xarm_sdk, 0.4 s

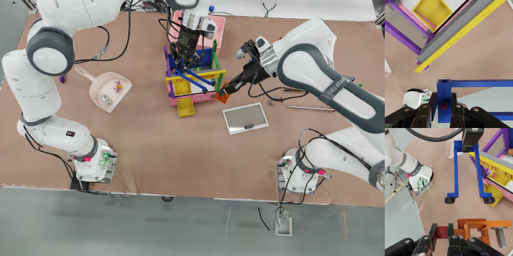R 169 -89 421, -15 64 -75, 77 -41 -50, 16. L 294 81 367, -43 24 -87, -49 -87 0, 20. Camera -207 10 1090, 32 1 -95, 5 -100 1
right.set_servo_cartesian([168.8, -88.8, 420.9, -146.6, -25.5, 46.1])
right.set_gripper_position(165)
left.set_servo_cartesian([293.7, 80.8, 367.3, 179.9, 29.7, -29.7])
left.set_gripper_position(205)

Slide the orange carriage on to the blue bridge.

right.set_servo_cartesian([184.5, -66.9, 430.5, -145.3, -25.8, 44.5])
right.set_gripper_position(0)
left.set_servo_cartesian([293.4, 84.5, 366.4, 179.8, 29.3, -29.2])
left.set_gripper_position(0)
